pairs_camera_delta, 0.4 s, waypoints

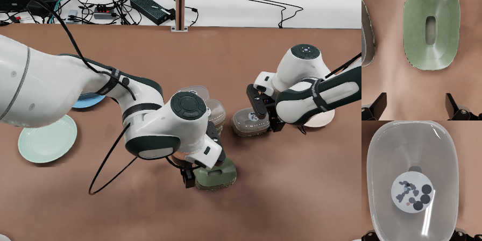R 320 2 931, -1 51 86, -22 -84 50, 83. L 9 151 771, -1 51 86, 23 84 -50, 88. Camera 802, 1 -51 -86

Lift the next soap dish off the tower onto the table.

R: position x=+0 y=+0 z=+2 grip=-10 | L: position x=+28 y=+15 z=-3 rotation rx=+0.4 ry=+0.2 rz=+0.2
